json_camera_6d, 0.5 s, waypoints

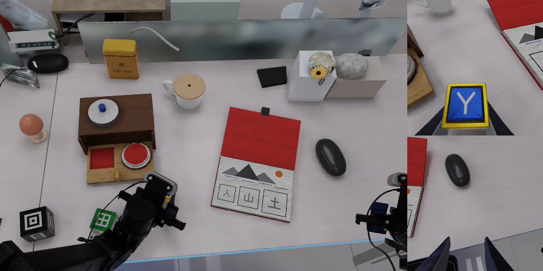R 383 158 742, 4 -17 98, 99 16 -2, 39. L -94 144 867, 35 -38 85, 88 44 -17, 38. Camera 865, 7 -50 -86
{"right": {"position": [0.383, 0.158, 0.742], "rotation": [0.152, -0.973, -0.173, 0.987, 0.158, -0.018], "gripper": 0.039}, "left": {"position": [-0.094, 0.144, 0.867], "rotation": [0.307, -0.814, -0.494, 0.884, 0.436, -0.168], "gripper": 0.038}}

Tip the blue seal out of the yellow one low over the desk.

{"right": {"position": [0.382, 0.158, 0.742], "rotation": [0.152, -0.973, -0.172, 0.987, 0.157, -0.019], "gripper": 0.040}, "left": {"position": [-0.091, 0.139, 0.863], "rotation": [0.293, -0.807, -0.513, 0.885, 0.432, -0.174], "gripper": 0.000}}
